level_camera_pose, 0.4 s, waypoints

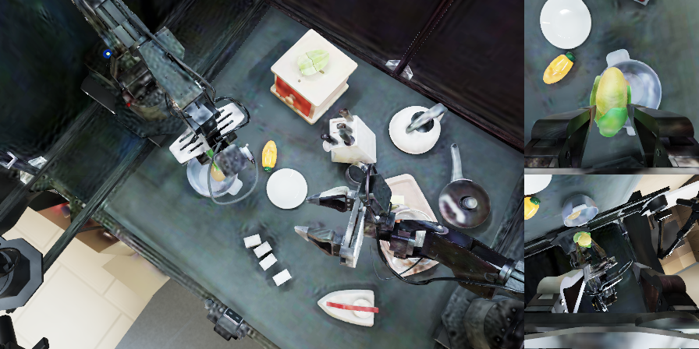R 90 657 94, -91 31 26, -38 -41 -83, 61. L -93 741 241, 12 98 -13, -79 1 -62, 33. Camera 875, 0 97 25, 100 0 0
R523664274409531526462459417061 L477685310512598487421501438033

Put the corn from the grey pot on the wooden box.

L500670339505600498454501411000
